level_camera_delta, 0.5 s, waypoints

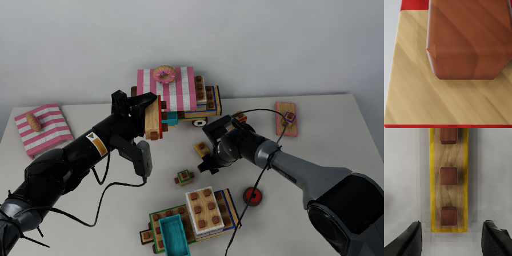R 71 755 367, -14 96 23, 85 0 52, 44. L -85 482 365, 63 15 76, -2 98 -19, 31. Camera 800, 0 84 54, 100 0 0

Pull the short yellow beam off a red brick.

R536402557515531505507 L500500500500500500469
